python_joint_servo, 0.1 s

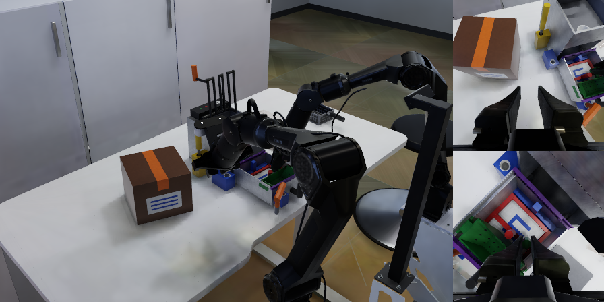R joints 33 103 -72 5 43 -14, 337 -45 59, 26 21 -94, 69 -72 3, 14. L joints -14 74 -53 -7 37 5, 326 189 151, 55 -16 -82, -28 -96 0, 29. Camera -366 801 762, 63 -58 -52, -68 -73 0
right.servo_j([0.584, 1.804, -1.265, 0.087, 0.755, -0.236])
right.gripper.move(0.014)
left.servo_j([-0.242, 1.285, -0.926, -0.129, 0.649, 0.095])
left.gripper.move(0.029)

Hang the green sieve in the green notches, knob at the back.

right.servo_j([0.570, 1.807, -1.243, 0.135, 0.722, -0.280])
right.gripper.move(0.000)
left.gripper.move(0.030)
